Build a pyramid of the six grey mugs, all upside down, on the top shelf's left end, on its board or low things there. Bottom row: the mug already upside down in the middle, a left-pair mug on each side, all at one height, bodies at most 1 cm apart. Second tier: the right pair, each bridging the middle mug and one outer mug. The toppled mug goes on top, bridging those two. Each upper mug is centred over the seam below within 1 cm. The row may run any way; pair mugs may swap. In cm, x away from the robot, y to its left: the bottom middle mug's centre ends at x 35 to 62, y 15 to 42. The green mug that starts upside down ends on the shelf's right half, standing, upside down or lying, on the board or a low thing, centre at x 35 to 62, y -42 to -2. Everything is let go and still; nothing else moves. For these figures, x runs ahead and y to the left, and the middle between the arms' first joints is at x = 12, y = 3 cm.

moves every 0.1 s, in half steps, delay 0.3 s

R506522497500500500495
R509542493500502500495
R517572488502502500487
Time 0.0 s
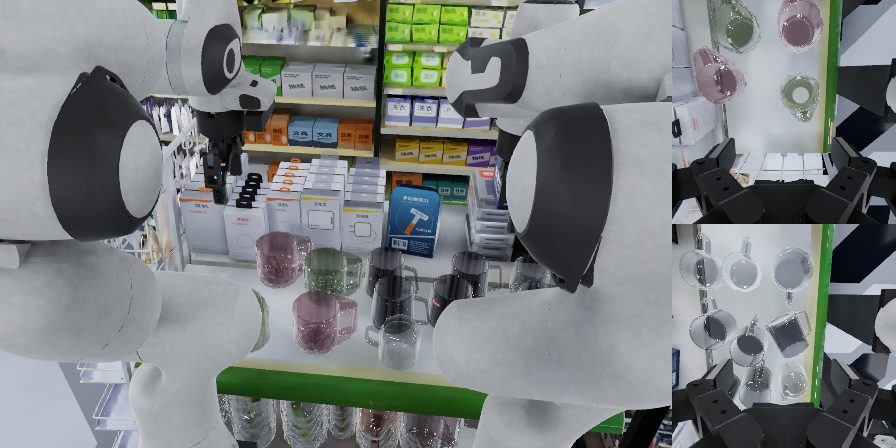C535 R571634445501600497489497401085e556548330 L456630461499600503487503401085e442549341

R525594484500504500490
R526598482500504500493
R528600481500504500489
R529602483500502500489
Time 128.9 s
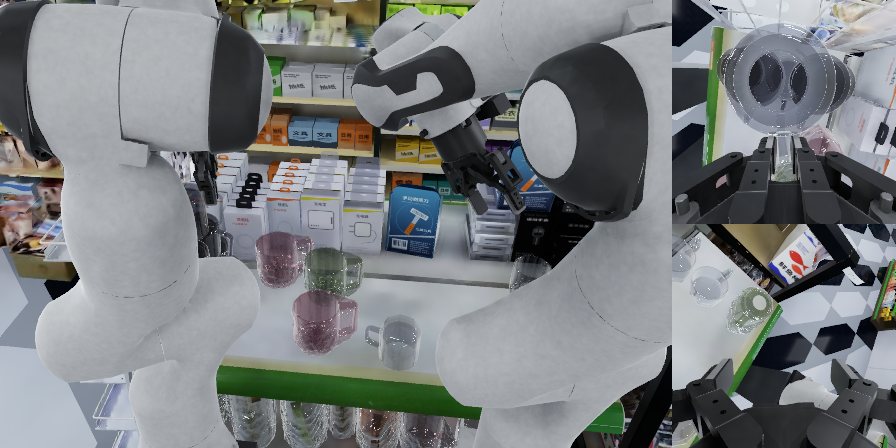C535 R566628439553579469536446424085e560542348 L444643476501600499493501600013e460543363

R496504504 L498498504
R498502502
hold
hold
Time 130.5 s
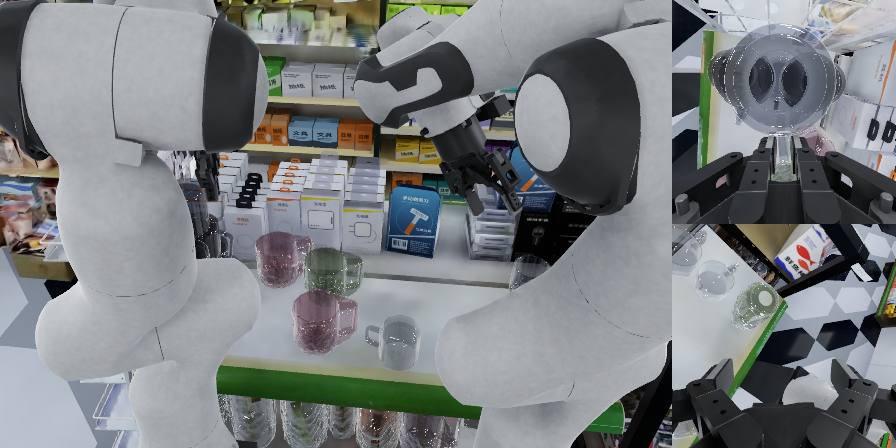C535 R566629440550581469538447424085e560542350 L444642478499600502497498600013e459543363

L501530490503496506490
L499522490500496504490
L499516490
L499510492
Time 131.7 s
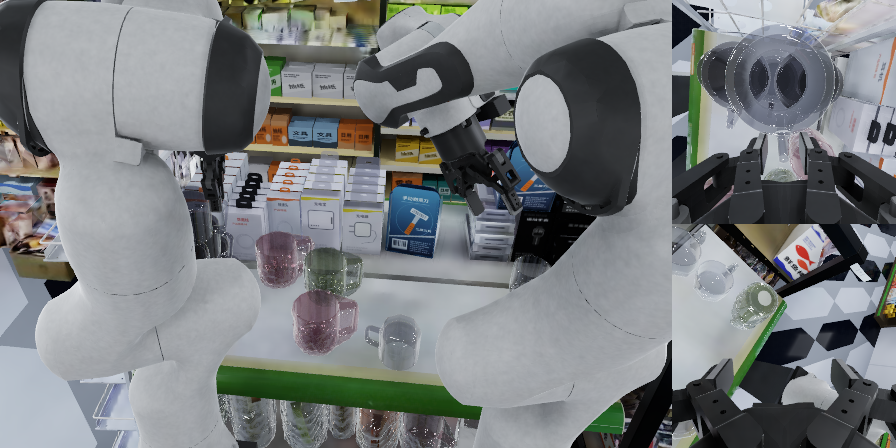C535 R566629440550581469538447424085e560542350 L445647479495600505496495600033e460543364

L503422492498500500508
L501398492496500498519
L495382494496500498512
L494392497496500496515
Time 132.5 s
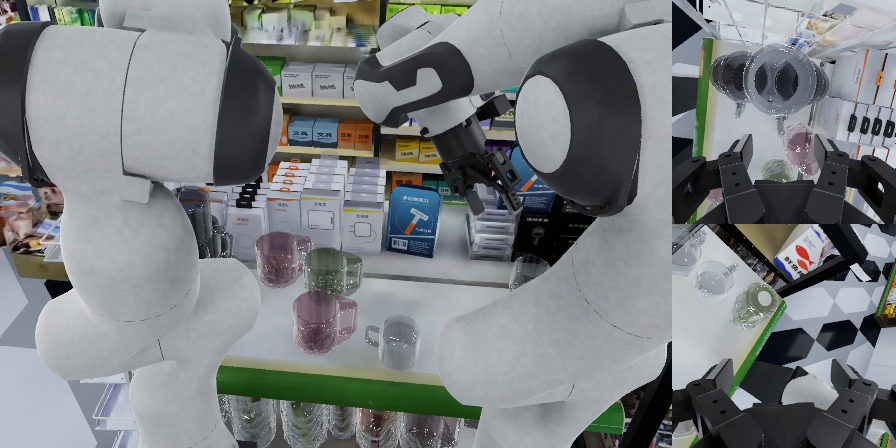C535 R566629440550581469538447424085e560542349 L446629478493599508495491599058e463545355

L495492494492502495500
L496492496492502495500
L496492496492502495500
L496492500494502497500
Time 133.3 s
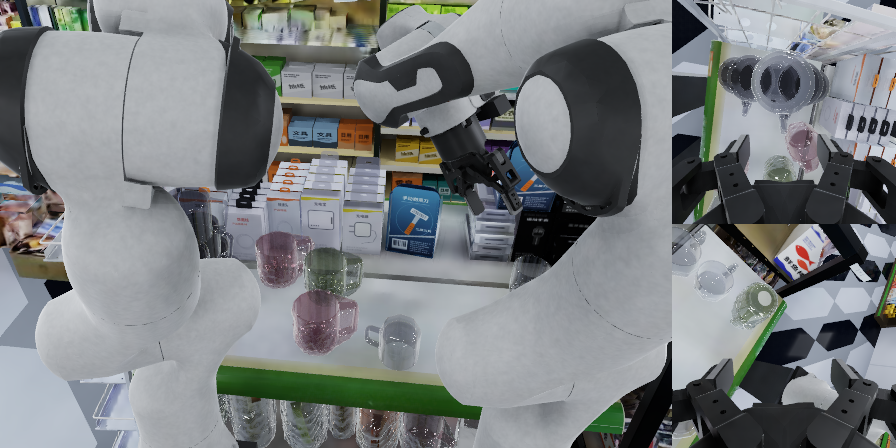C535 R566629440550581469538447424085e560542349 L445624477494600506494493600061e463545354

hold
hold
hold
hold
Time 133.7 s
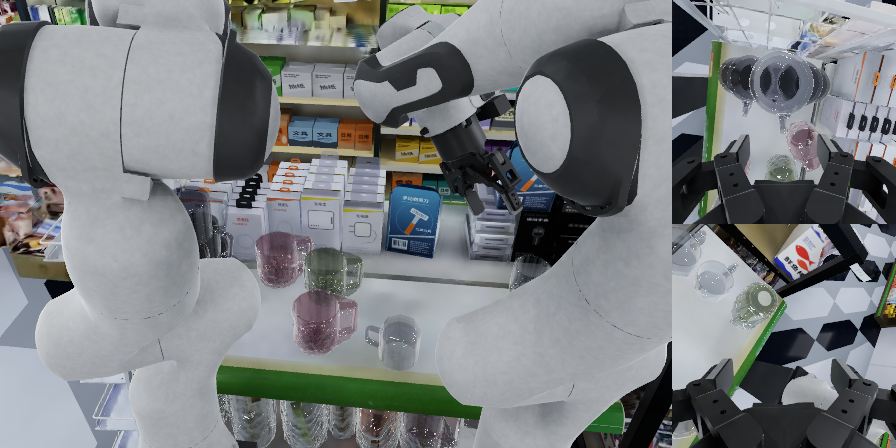C535 R566629440550581469538447424085e560542349 L445624478495600505496495600061e462545356

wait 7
L506518499498498498491
L508538501496496496491
L512562505493494495484
L515582509491494493490
L513590513493494495489
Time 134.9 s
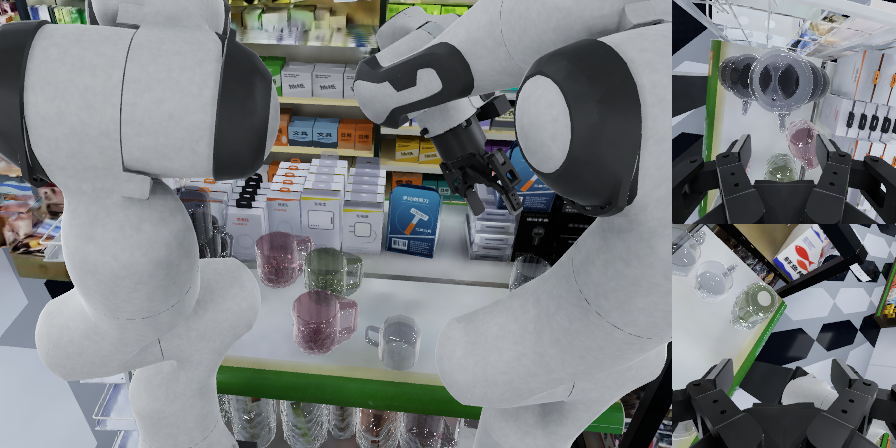C535 R566629440551580469538447424085e560542349 L445624478496600505495495600055e462545357

L510590517495494494500
L503584516498494498500
L501578512500494500500
L495568510502494502500
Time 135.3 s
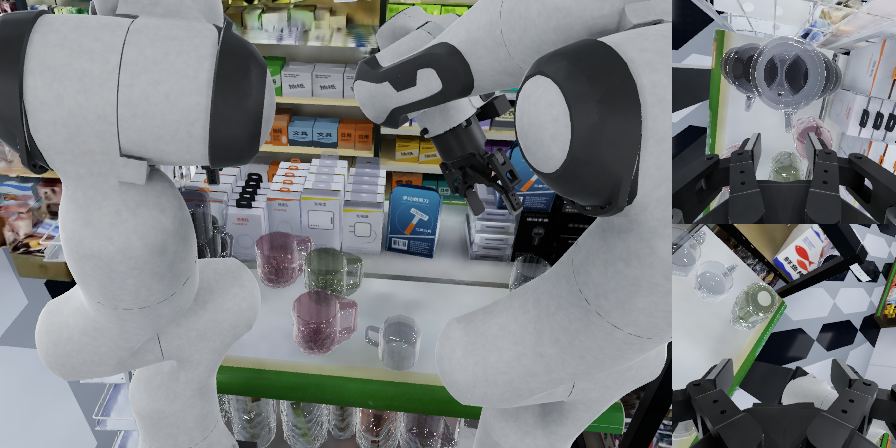C535 R566629440551580469538447424085e560542349 L447633477499600500495500600040e461544360

L491560509502494502500
L489548509504494502500
L487542507504496502500
L489532509
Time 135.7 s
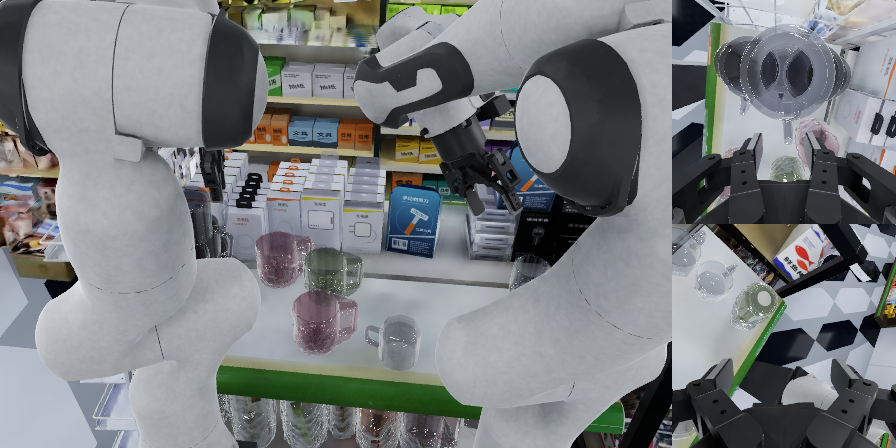C535 R566629440551580469538447424085e560542349 L447642478501600498494502600039e459542365

L493526507
L497520508
L499518508
L499518508502498502461
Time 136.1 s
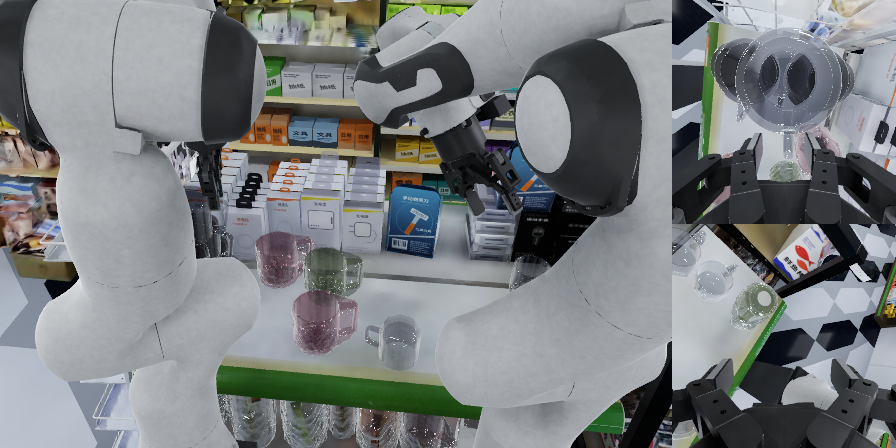C535 R566629440551580469538447424085e560542349 L445646478501600498493502600039e459542366

L499518508502498502461
L499516506502498502464
L500512504500498502473
L500508502500498502482
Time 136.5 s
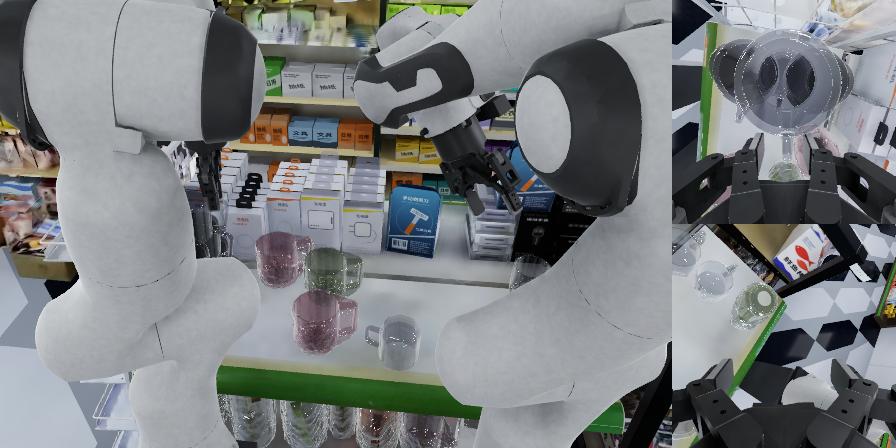C535 R566629440551580469538447424085e560542349 L445646478501600499493501600031e459542367

L500500500500498502487
L500490498500500502487
L500482498500502502487
L499482494500506502490
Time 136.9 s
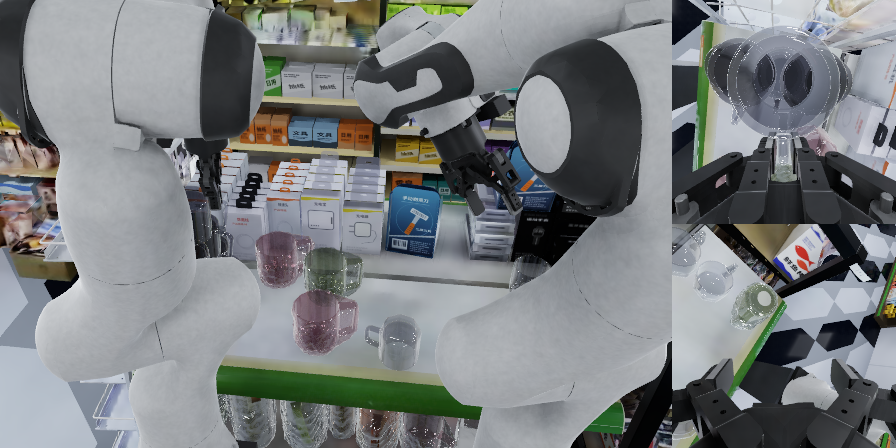C535 R566629440551580469538447424085e560542349 L445647479501600500493500600013e458542367

L499482492500510502490
L499482488500512502490
L497482486500514502490
L497482484500516502490
L496482480500516502490
L496482478500516502490
L496482476500516502490
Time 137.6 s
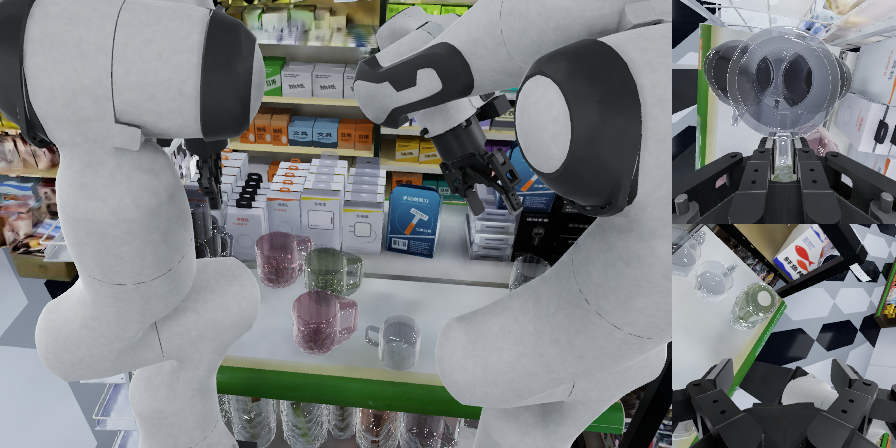C535 R566629440551580469538447424085e560542349 L445647479501600500497500600013e458542367

L496482476500516502490
L498482476500516502490
L498484476500516502490
L498488476500516502490
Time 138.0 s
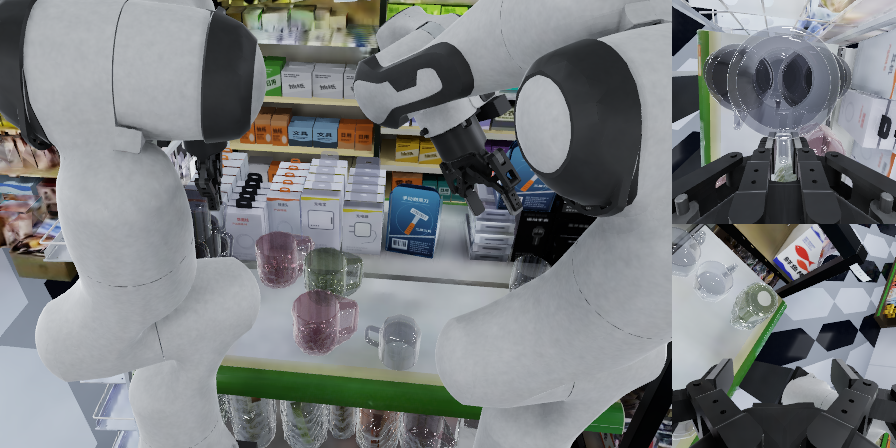C535 R566629440551580469538447424085e560542349 L444647478501600500503500600013e459542367

L498494478500512502490
L498500480500508502490
L498500482498506502490
L499500484
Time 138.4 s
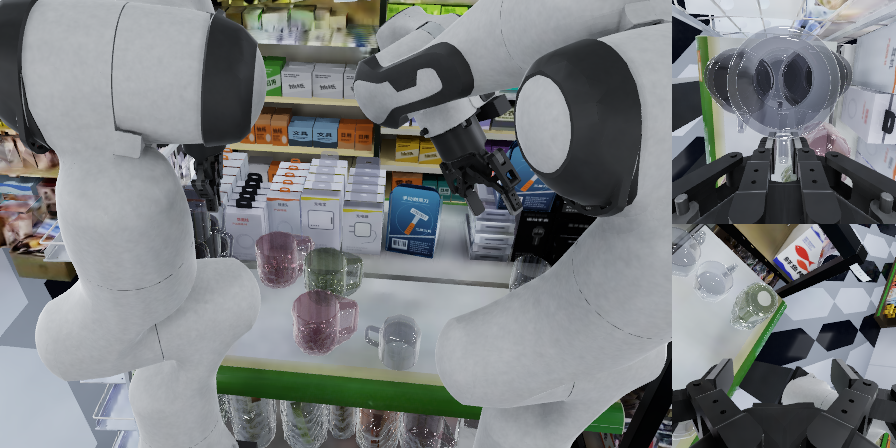C535 R566629440551580469538447424085e560542349 L444647477501600500509500600013e459542365

L499500484
L499500484
L499500484498506502523
L499498484498506502523
L499498484498504500523
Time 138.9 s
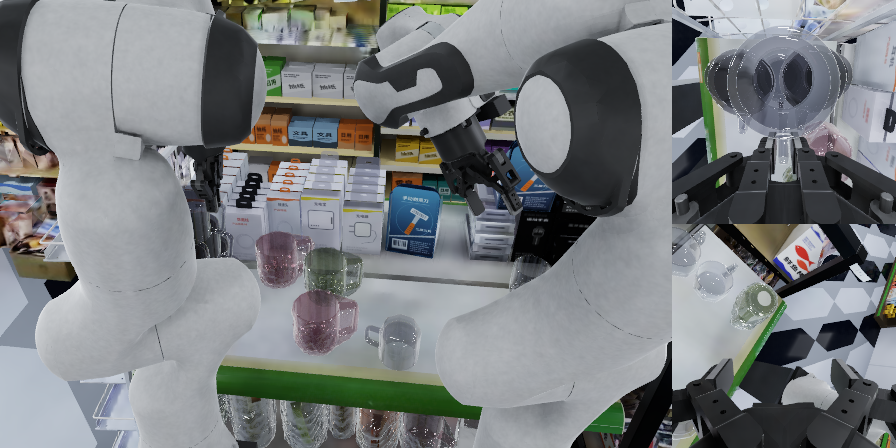C535 R566629440551580469538447424085e560542349 L444647477500600500510500600013e459542365

L499494488500502500515
L503472494502502500506
L508454497
L508432497500500500507
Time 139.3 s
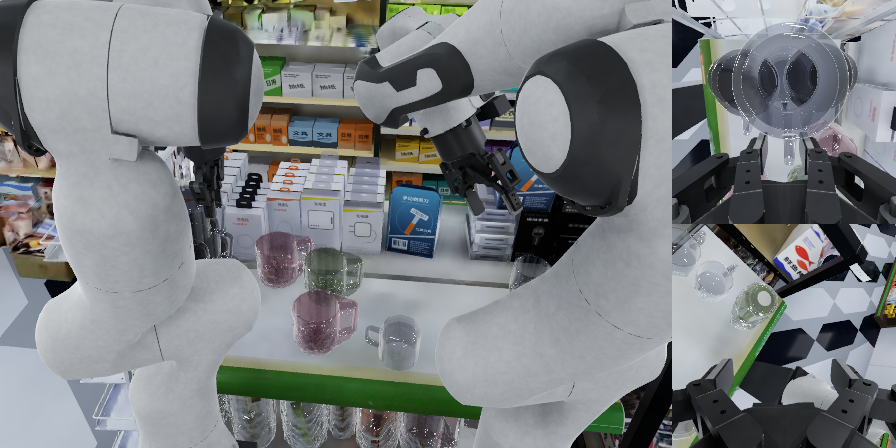C535 R566629440551580469538447424085e560542349 L444649475500600499512501599033e458542364

L506414499500500500508
L500394504498498500519
L497380508498498500512
L497392508498500500515
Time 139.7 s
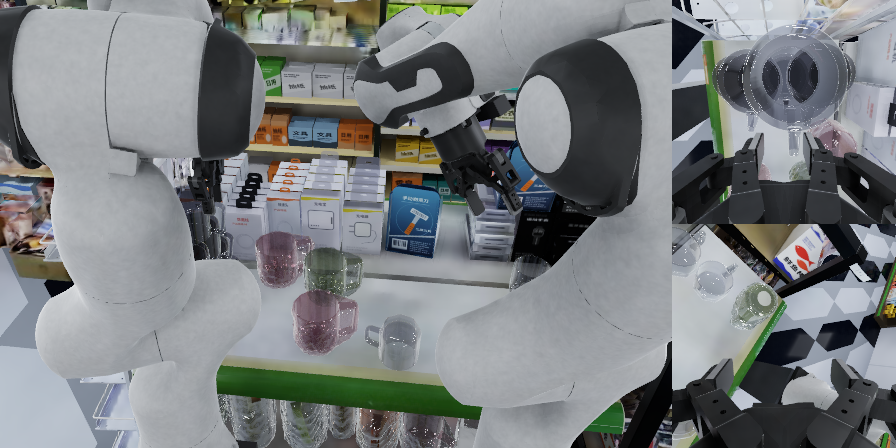C535 R566629440551580469538447424085e560542349 L445644474500600500513500599040e459543360

L497410510498500498507
L499446508498500498505
L499472508
L499488506
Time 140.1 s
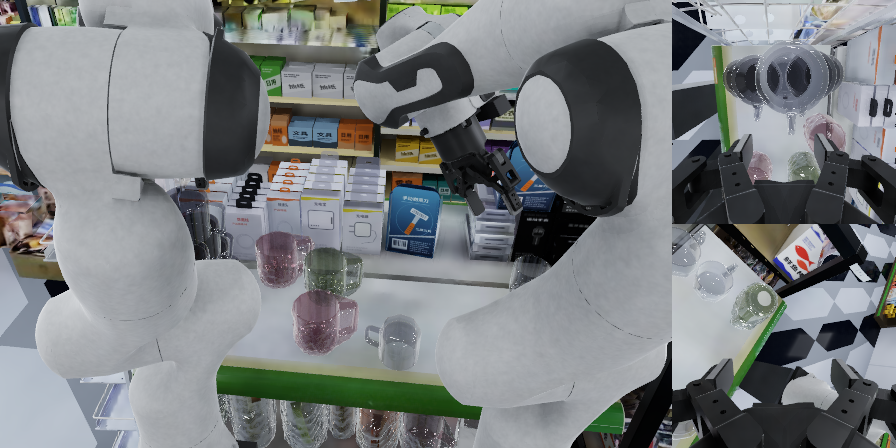C535 R566629440551580469538447424085e560542349 L444629474499600501512499599058e460545355

L501492506
L501492506
L501492506
L499492508
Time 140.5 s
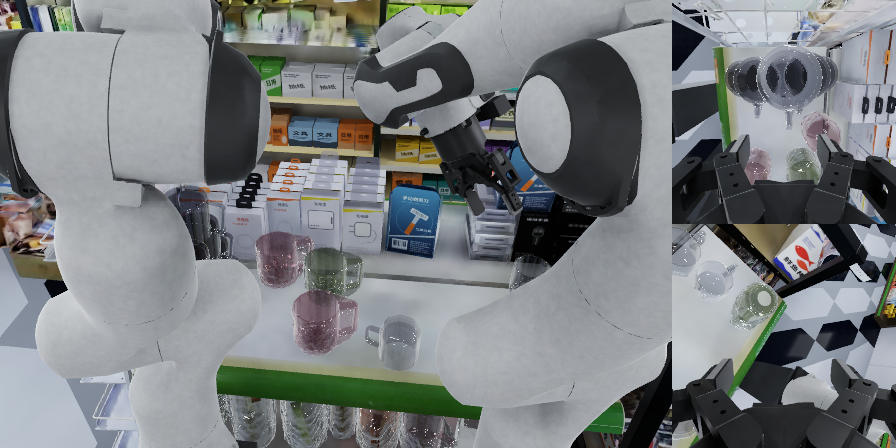C535 R566629440551580469538447424085e560542349 L444625474499600502513498599061e460545354

L499494508
L497498508
L497502506
L496504504
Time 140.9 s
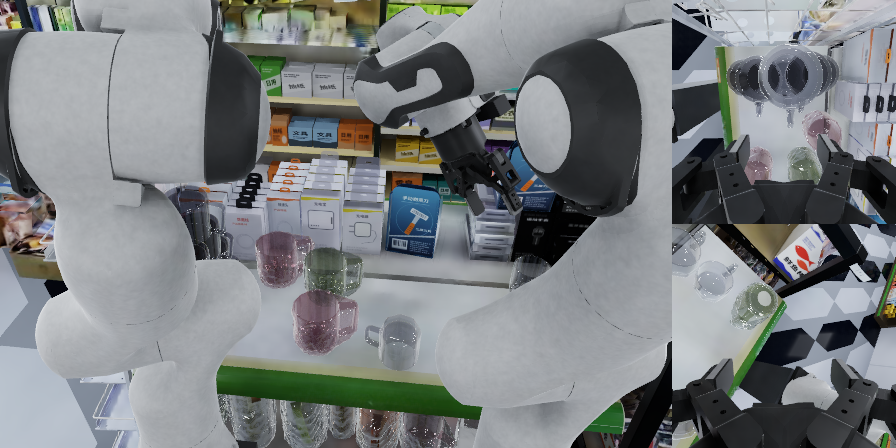C535 R566629440551581469538447424085e560542349 L444624474500600501513499599061e460545354

hold
hold
hold
hold
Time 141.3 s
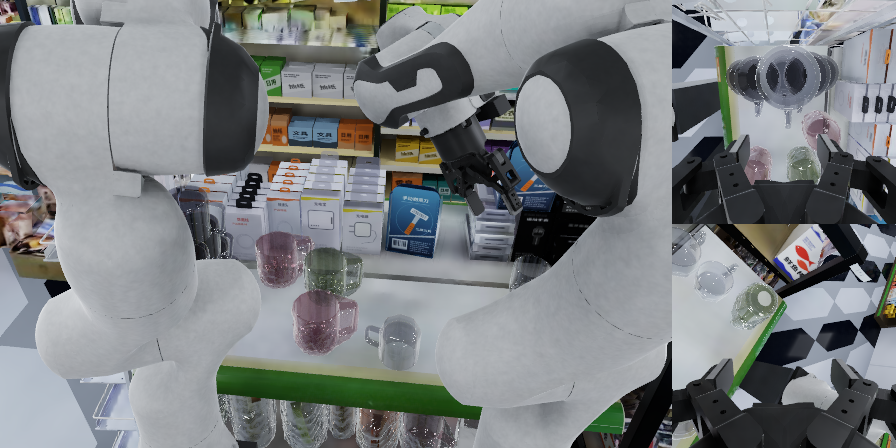C535 R566629440551581469538447424085e560542349 L444624475500600500512500599061e460544356

hold
hold
hold
hold
hold
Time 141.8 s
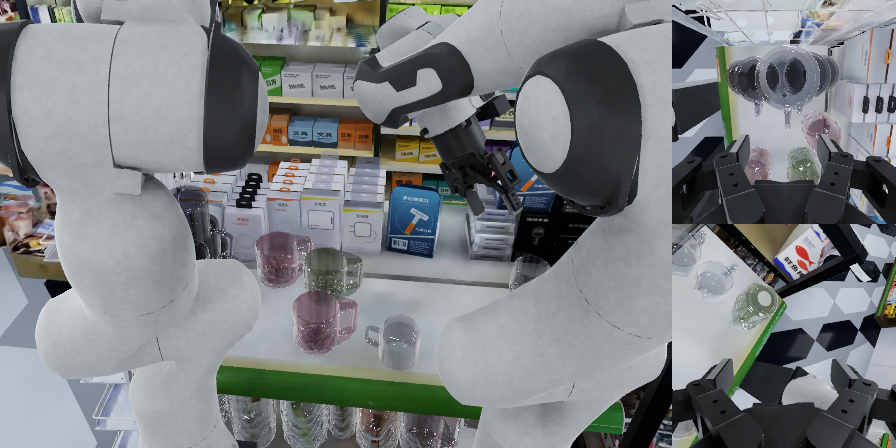C535 R566629440551581469538447424085e560542349 L444624475500600500513500599061e460544357

hold
hold
hold
hold
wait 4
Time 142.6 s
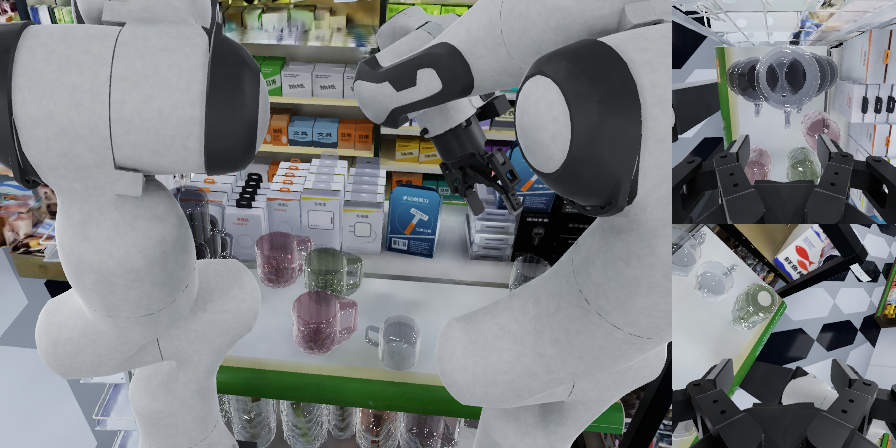C535 R566629440551581469538447424085e560542349 L444623475500600500513500599061e460544356

hold
hold
hold
hold
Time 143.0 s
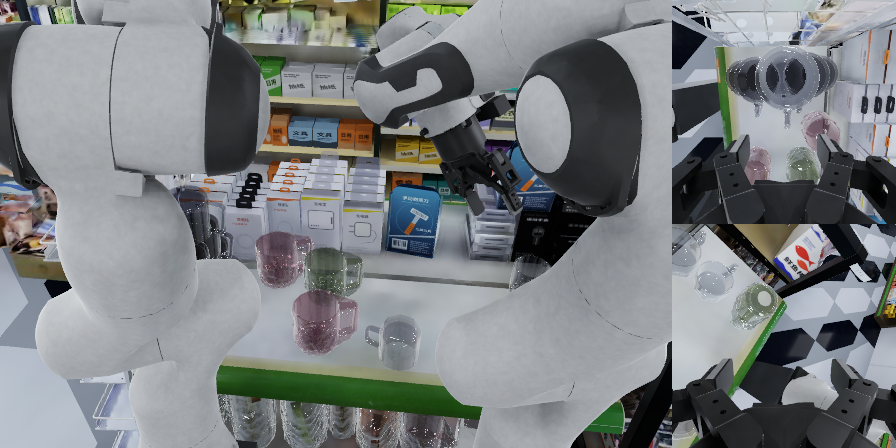C535 R566629440551581469538447424085e560542349 L444623475500600500512500599061e460544356

hold
hold
hold
hold
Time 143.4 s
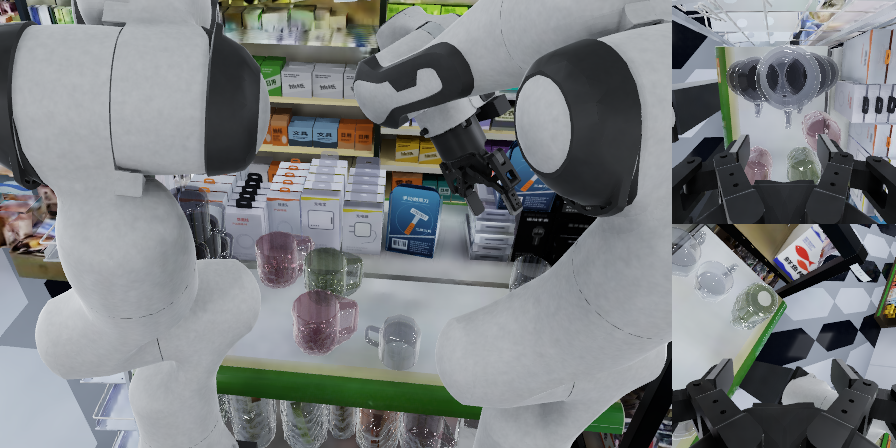C535 R566629440551581469538447424085e560542349 L444624475500600500512500599061e460544356

hold
hold
hold
hold
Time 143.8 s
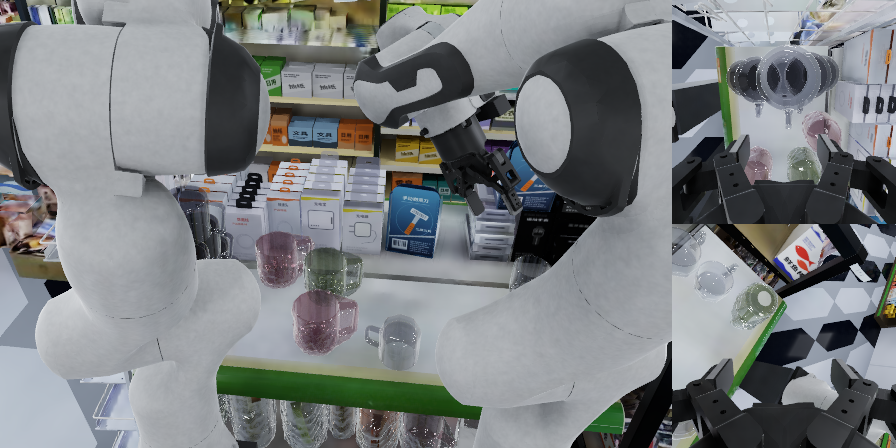C535 R566629440551581469538447424085e560542349 L444624474500600500512500599061e460544356

done
